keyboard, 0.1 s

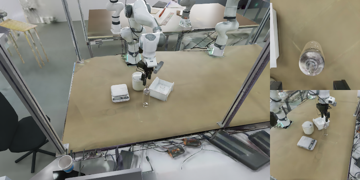R 91 800 959, -1 100 1, -49 0 -87, 64. Camera 1051, 0 68 74, 100 0 0

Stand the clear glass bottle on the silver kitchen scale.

> f5 w1
